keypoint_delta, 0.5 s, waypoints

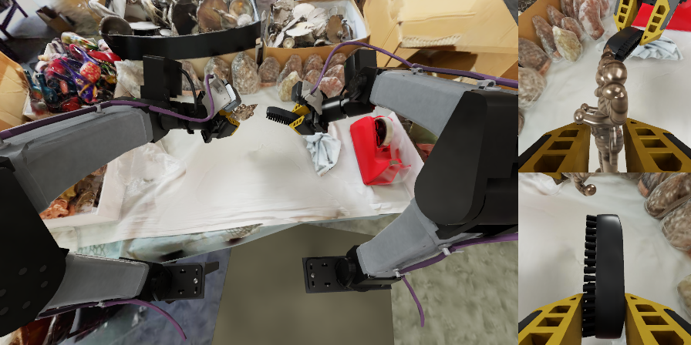R 105 454 343, -76 63 18, 16 -9 98, 30. L -58 427 322, 73 56 38, 40 9 -91, 25. Camera 568, 2 93 38, 100 -2 0

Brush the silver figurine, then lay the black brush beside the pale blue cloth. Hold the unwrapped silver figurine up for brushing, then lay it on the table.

R486501445523515562553521538 L514509489467522529477514507
